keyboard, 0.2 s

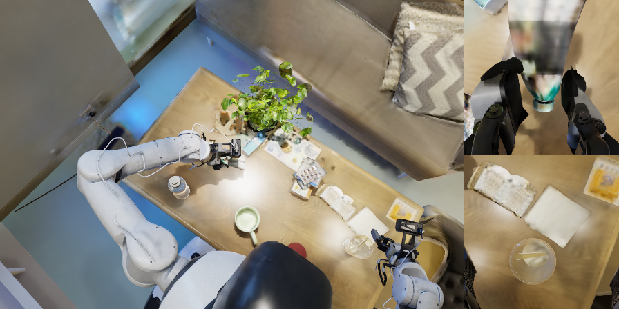R 523 1098 23, 16 75 65, 97 0 -24, 119. L -31 1266 317, 50 87 2, 4 0 -100, 31. Camera 1377, 0 97 26, 100 0 0

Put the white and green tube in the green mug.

L> d4 r9 s26 x11
